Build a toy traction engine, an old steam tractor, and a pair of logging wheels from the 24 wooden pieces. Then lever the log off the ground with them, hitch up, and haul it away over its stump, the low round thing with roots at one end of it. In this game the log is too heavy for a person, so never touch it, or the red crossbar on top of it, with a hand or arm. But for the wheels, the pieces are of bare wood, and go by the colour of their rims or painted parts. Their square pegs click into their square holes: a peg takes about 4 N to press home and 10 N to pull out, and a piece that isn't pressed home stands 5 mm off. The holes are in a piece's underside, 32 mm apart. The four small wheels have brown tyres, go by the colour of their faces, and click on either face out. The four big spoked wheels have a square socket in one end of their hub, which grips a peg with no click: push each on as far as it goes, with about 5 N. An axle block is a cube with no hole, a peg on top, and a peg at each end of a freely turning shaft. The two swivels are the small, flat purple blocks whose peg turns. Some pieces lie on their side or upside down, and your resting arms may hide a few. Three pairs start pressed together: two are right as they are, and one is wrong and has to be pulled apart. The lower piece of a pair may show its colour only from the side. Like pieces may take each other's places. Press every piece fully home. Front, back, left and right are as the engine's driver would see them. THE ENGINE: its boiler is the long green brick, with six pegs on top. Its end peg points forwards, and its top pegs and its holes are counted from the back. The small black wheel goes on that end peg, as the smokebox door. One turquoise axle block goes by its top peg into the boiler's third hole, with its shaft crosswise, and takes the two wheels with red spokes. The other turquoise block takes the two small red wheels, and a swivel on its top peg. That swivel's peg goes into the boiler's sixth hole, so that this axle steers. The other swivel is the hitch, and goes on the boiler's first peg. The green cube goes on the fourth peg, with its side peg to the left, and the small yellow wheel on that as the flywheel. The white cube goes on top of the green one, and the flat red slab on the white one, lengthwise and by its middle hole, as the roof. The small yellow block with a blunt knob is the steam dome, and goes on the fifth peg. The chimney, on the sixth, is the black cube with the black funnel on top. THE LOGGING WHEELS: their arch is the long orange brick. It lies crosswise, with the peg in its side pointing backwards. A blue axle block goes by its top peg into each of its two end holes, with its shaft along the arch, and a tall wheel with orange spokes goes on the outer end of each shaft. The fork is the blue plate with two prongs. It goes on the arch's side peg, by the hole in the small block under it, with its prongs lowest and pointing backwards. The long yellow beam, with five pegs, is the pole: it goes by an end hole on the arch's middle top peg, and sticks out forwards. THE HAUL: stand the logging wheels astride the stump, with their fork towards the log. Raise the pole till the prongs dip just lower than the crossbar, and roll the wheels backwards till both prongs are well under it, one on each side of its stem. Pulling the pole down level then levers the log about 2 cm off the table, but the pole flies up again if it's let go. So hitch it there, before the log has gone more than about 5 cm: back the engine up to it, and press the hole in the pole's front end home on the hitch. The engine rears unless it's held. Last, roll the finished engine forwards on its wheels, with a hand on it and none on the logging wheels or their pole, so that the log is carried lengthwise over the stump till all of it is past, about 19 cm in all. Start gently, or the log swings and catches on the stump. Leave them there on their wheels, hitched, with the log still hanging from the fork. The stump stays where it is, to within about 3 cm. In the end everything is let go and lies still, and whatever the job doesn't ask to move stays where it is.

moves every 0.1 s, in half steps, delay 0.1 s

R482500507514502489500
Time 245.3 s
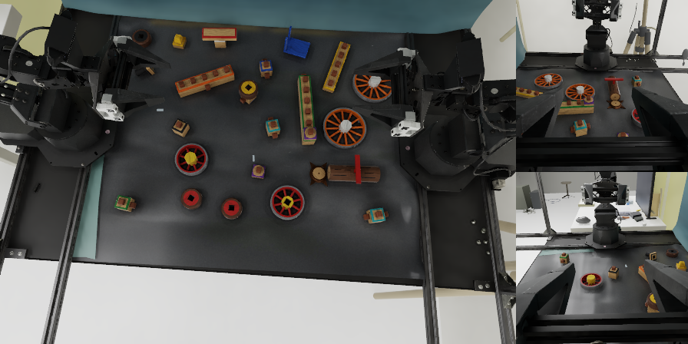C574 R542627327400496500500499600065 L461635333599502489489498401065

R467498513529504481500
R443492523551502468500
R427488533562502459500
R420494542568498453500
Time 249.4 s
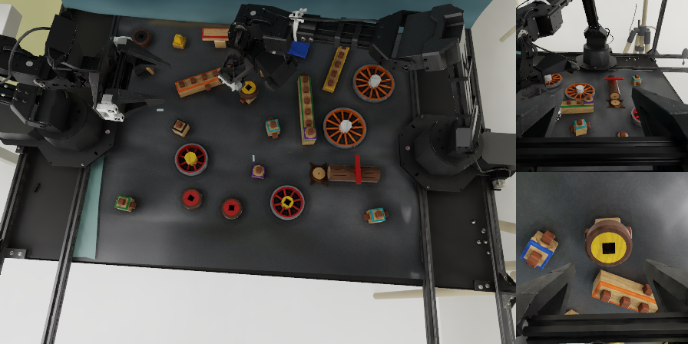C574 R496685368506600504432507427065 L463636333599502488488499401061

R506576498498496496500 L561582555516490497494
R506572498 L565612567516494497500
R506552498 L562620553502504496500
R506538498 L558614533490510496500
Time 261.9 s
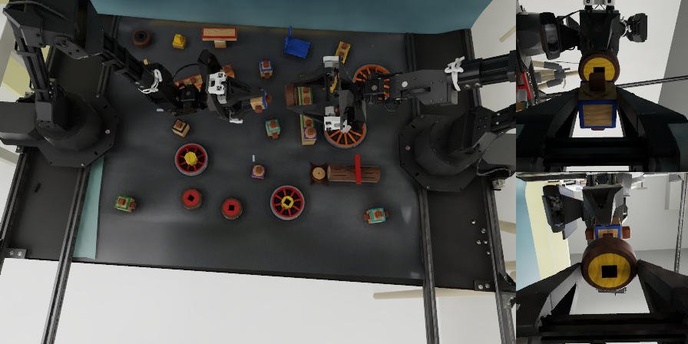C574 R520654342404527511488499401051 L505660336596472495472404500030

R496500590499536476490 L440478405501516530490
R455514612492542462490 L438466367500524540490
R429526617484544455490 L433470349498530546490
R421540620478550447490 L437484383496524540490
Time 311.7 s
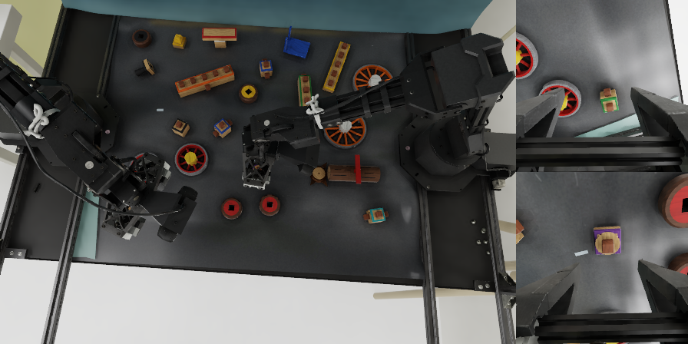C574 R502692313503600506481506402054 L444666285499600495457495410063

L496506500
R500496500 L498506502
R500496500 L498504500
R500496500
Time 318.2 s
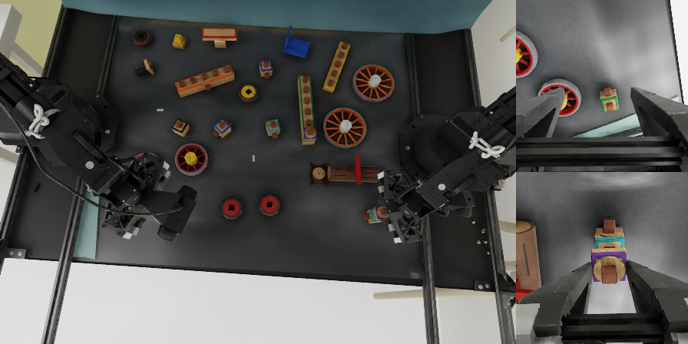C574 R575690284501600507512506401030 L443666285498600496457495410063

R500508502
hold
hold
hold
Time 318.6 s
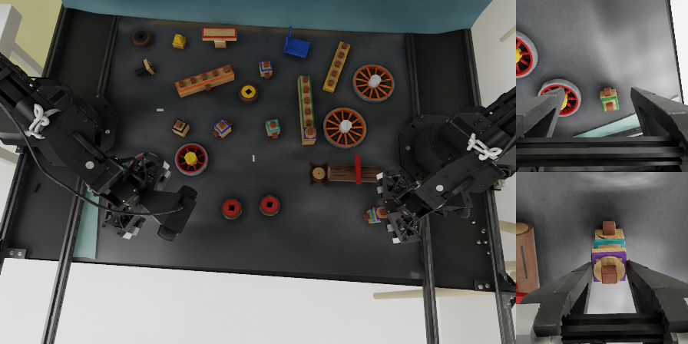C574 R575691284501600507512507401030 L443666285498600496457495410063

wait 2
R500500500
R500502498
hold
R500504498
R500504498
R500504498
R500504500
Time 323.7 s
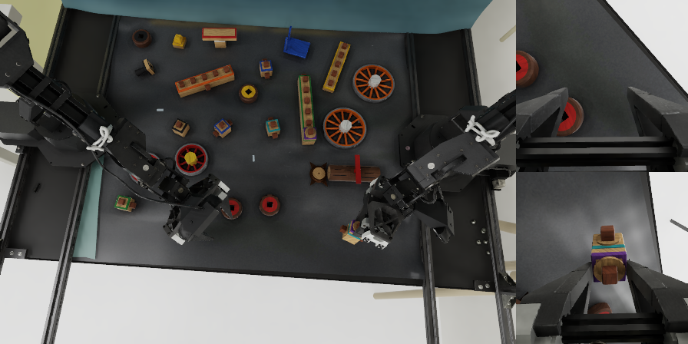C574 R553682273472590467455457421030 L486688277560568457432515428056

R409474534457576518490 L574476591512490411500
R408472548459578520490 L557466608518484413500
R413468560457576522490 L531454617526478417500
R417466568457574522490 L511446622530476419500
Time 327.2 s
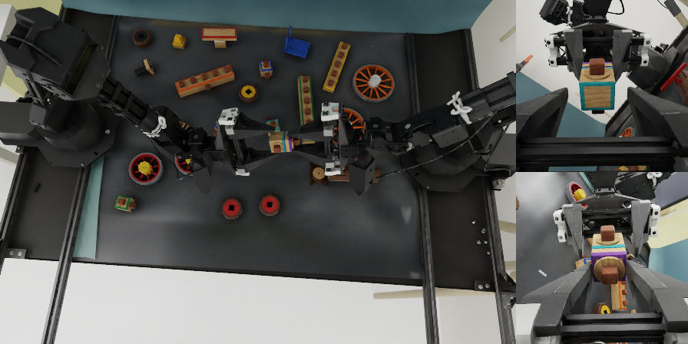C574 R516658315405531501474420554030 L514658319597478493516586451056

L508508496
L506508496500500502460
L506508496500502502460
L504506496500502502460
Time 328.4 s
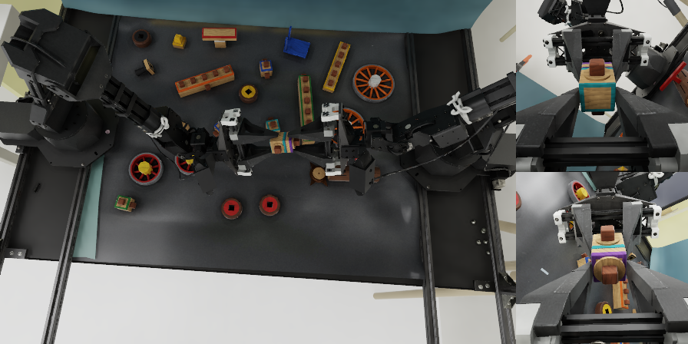C574 R517659315405532501474420554030 L515659319597478493516586451030

R498492500500500502514 L498490498
R498494502500502502511 L498488498
R498492500 L496486498
R498494498 L496484498
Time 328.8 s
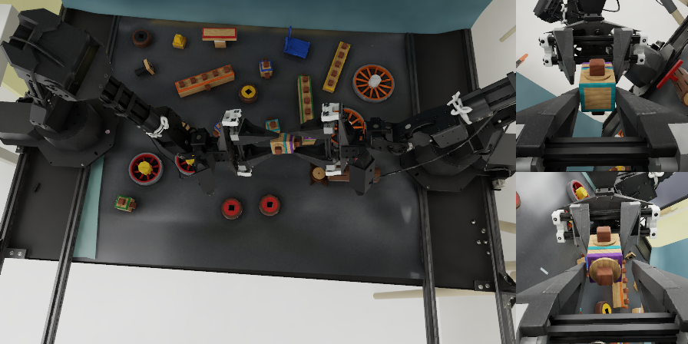C574 R517658315405531501474420554042 L515660318598480493514586451030

R498494498 L496484498
R498496498 L496486498
R498496498 L496488498
L498492498
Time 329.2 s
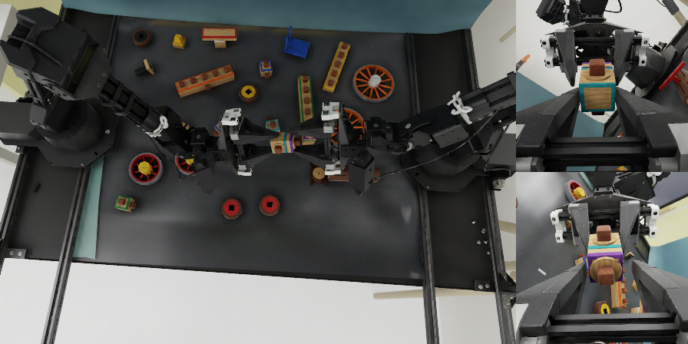C574 R517658315405531502475420554042 L515658319597478493516586451030

R532494497 L470486511
R564484493 L443476525500500504490
R543494466488490495523 L423472565503496518490
R503510442477480489523 L416472604505490532490
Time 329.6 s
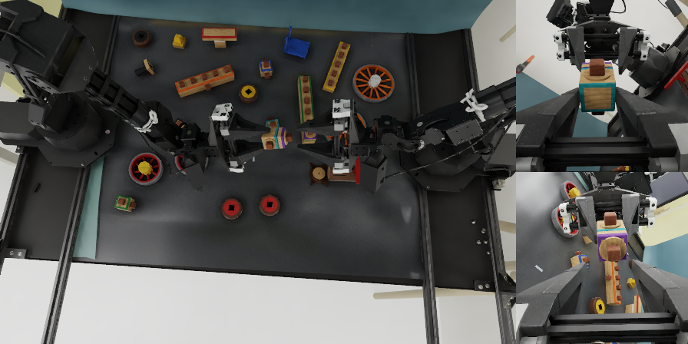C574 R522653313404529500476420555052 L507654321598481492513587452030

R466532417467476469513 L418492638508482544490
R443540396460472458500 L420510644510480550490
R443552388457476442500 L435526611510484544490
R447556392463480434500 L446530582508486538490
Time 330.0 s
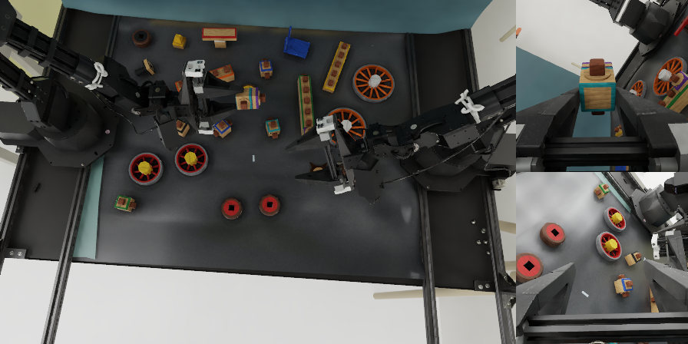C574 R515659297414546477452444567065 L493650344600504502497591458030

R460558400467484425500 L470528543503492524490
R472556403467488421500 L487522521501496514490
R483558441482502421500 L498522508498498508490
R493560472496512420500 L500518508498498506490
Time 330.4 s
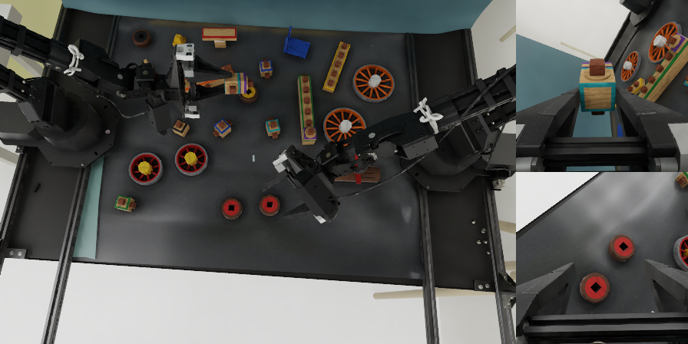C574 R510668280444573460432487572065 L489652349599512504491591460030

R496554504511524423500 L500518508
R499548520519530427500 L500518508
R502542538525538433500 L500516508
R504536546529542437500 L500512506
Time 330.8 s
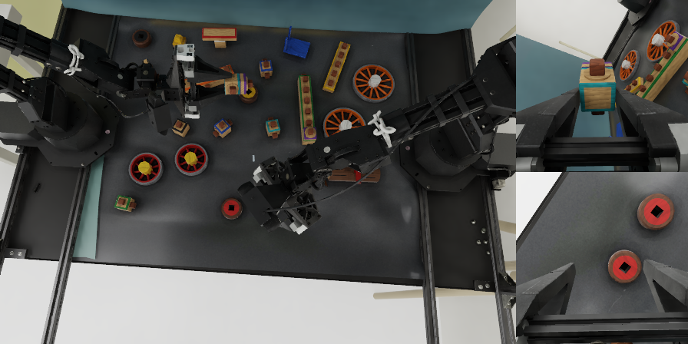C574 R510678282477594474447510584065 L489653349599514505490591459030

R506544546530538449500 L500508502
R508554542530534459500 L500504500
R505556528519520477500
R505554514510506490500
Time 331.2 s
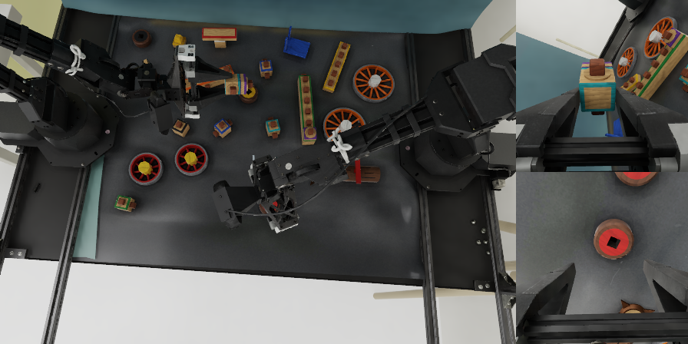C574 R511687288499600492468507595065 L489654350599515505489590459030

R500532508
R504514506
R506506504
R508504506
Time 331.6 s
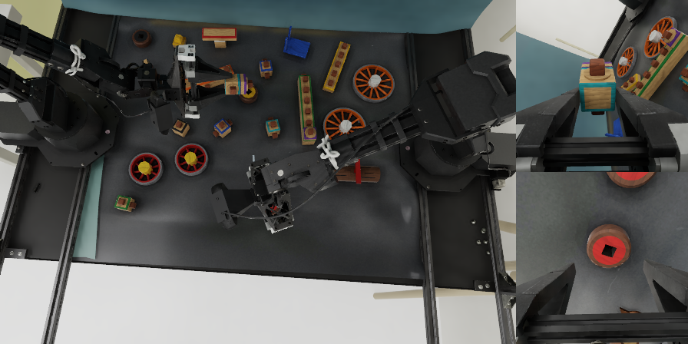C574 R510691288499600493468507595065 L489654350599515505489590459030

R510504506
R508502504
R506502504
R504500504
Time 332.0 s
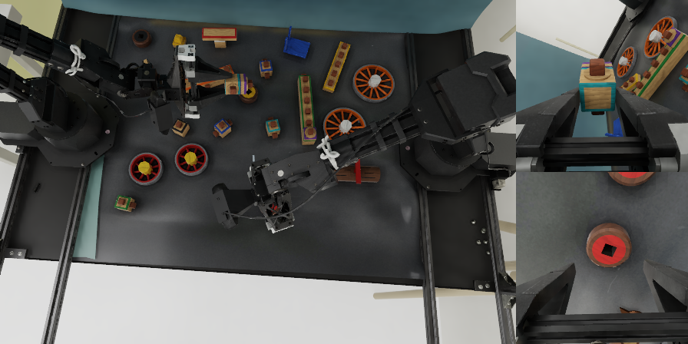C574 R511691288500600493468506595065 L489654350599515505489590459030

R504498502
hold
hold
R498496500
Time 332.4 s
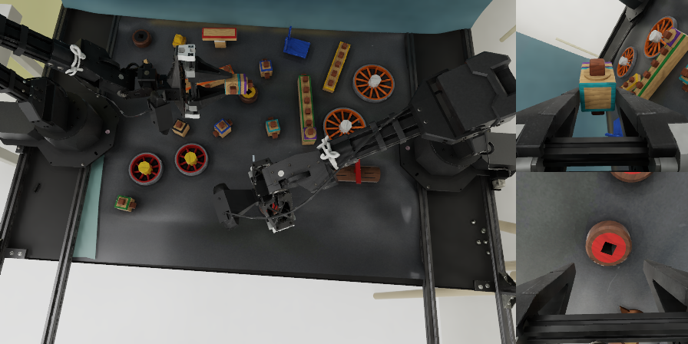C574 R511692289501600494469506595065 L489654350599515505489590459030

R498496502
R498496500
R498496500
R498496500
R498496500
R500496498
R500520498 L520516497489500515490
R502546498500502498500 L542530492477500529490
R504558500 L559542485462496550490
R508564502 L565546479455494562490
R506556502 L551540472451488570490
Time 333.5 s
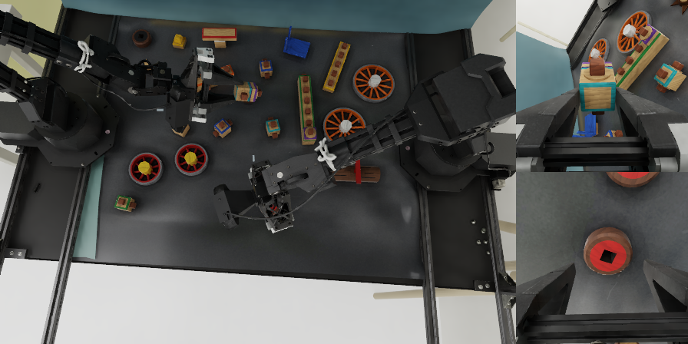C574 R511697289500600493469506595065 L496663347591542502467574441030

R506548502 L535530472455482574490
R506536502 L511514468457476576490
R508528502 L493500470463472576490
R506522502 L469476473471468577490
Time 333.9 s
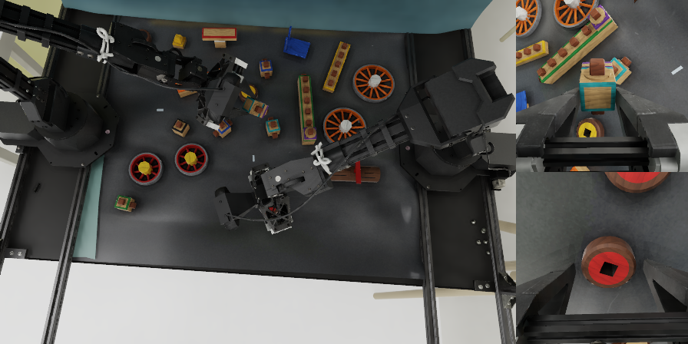C574 R511701289500600493469506595065 L496670342561579496451534419030

R508520502 L453462472475466577490
R506518500502500496460 L435440475483464577490
R506518502502502496460 L427426477489462575490
R506514500500500496460 L435426483495468558490
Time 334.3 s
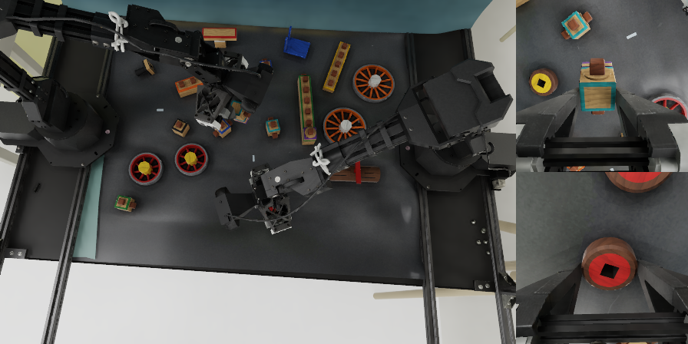C574 R511702289500600493469506595051 L483662336517598495464501407030

R504512502500500498460 L445434488498476544490
R504508500500500500460 L470456495501488522490
R500500498500500500460 L488472499500496508490
R502472502 L500482500
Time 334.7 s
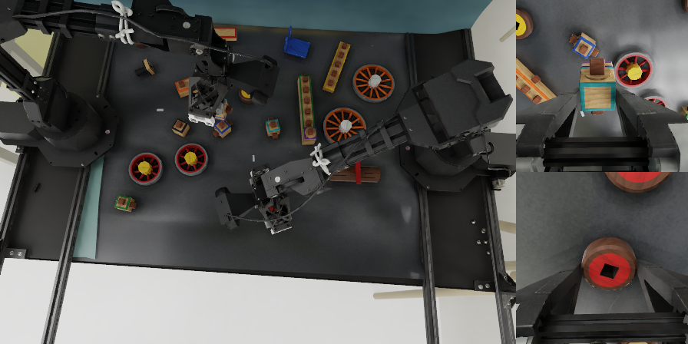C574 R511702289500600493469506595051 L475655334498600495475495403030

R504444502 L504484502
R537416512498500504490 L504486502
R561390519495500512490 L504486502
R535418512482496541490 L502490500
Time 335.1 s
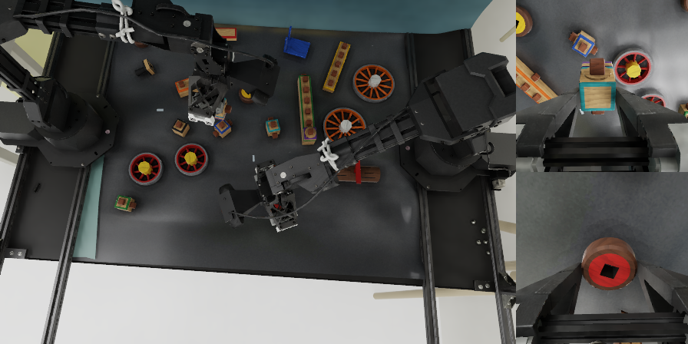C574 R517692291501600493469507595051 L476654334498600495475495403030

R492452502471492565490 L500492500
R452466502468494584490 L500494502
R436462507470498589490 L500494502
R433442533482508591490 L500494500
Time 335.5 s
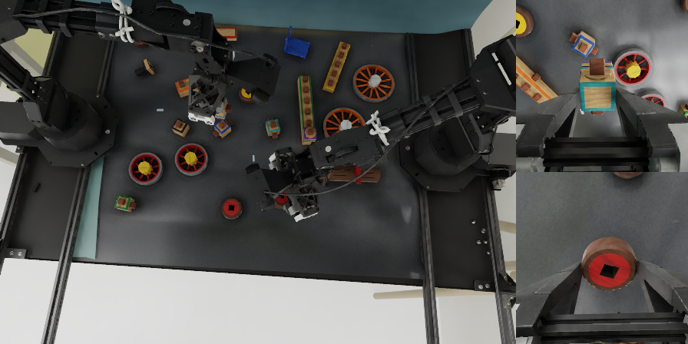C574 R512686291460588475461508592051 L476654334498600495475495403030

R436430557494518592490 L500496500
R455412578502524592490
R472400585508524592490
R495394602518530587490
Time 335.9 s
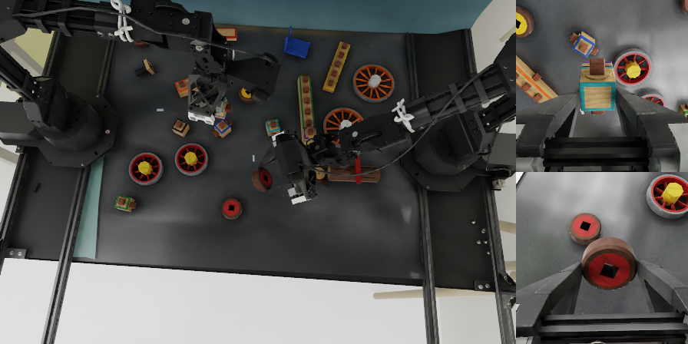C574 R503673302418554482472490596051 L476653334498600495475495403030

R509398620524536581490
R508412626529542573490
R500422626533544569490
R478468587524532545490
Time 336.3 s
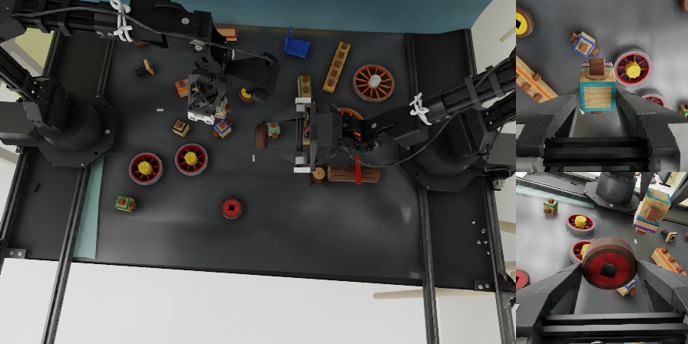C574 R502656324401511509505468595051 L476653334498600495475495403030

R458506550513516523490
R465514518504506510490
R478504505
R490496498
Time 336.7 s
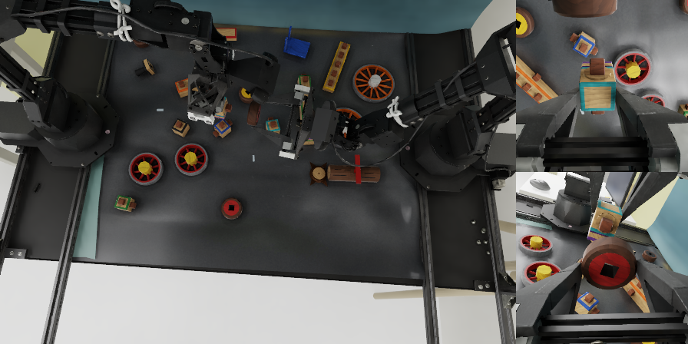C574 R498658331401502517515463592051 L476653334499600495474495403030

R492498498
R494496498
R494496498
R496498498
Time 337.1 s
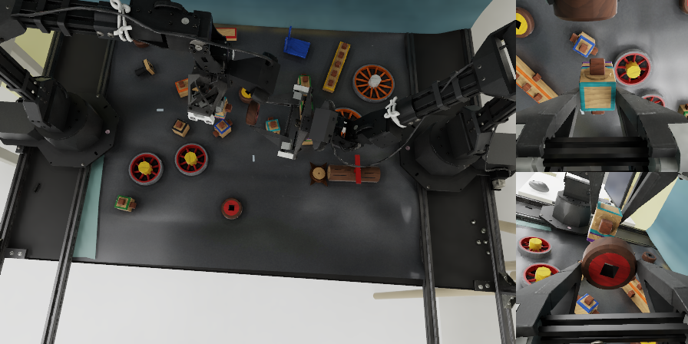C574 R498657331401501517516464592051 L476653334499600495474495403030

hold
hold
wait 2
R486488499
R472476495500498502490
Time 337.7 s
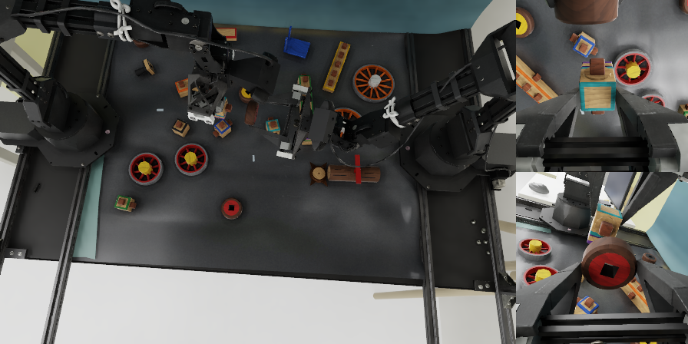C574 R496657330401500517516464592051 L476653334499600495474495403031

R468478497
R472486499
R478494501
R482496503
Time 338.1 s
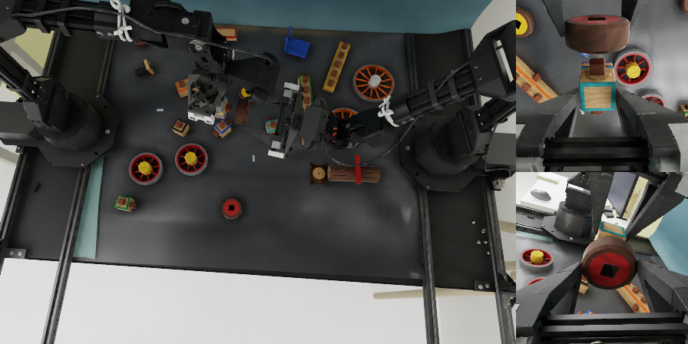C574 R491654329401499516515465592051 L476653334499600495474495403031

R490496504
R496498504
R498498504
R498498504
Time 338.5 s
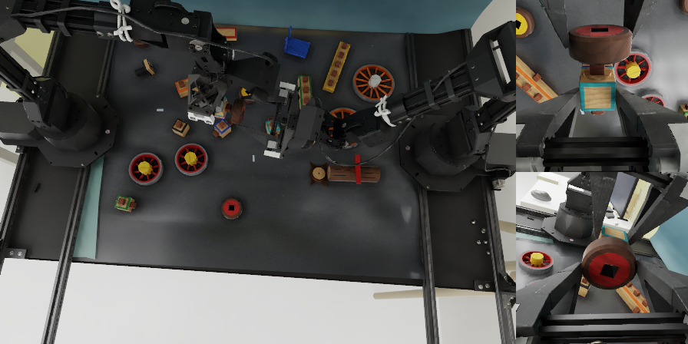C574 R490653330401499516515465592051 L476653334499600495474495403031

hold
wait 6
R498500500
R496500500
R496500500
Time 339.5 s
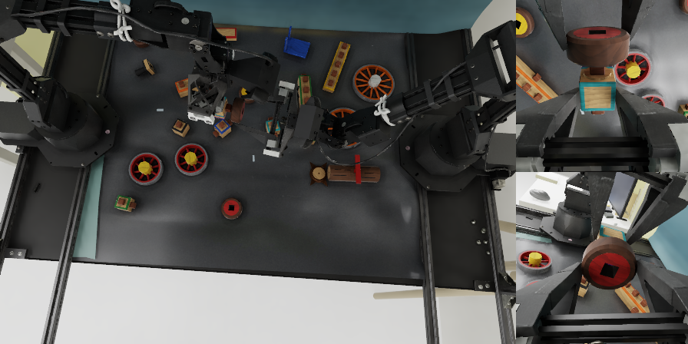C574 R490653330401499516515464592051 L476653334499600495474495403031

R496502502
R496502502
R496500502
R496500500
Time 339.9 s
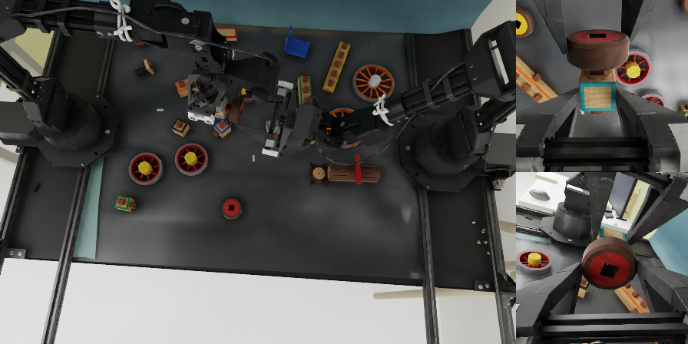C574 R489653330401499516515464592051 L476653334499600495474495403031

R494502500
R494502502
R492500500
R490498502
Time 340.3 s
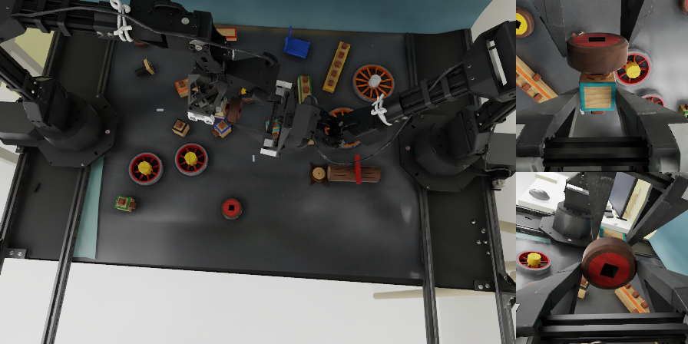C574 R488654331401499516515464592051 L476653334499600495475495403031

R494498500
hold
hold
hold
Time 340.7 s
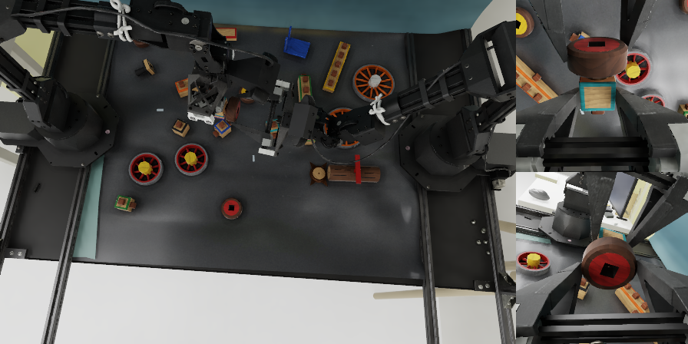C574 R488654331401500516515464592051 L476653334498600495475495403031

R492502500
R486504503502500498490
R482504503
R480500505502500496490
R488498503
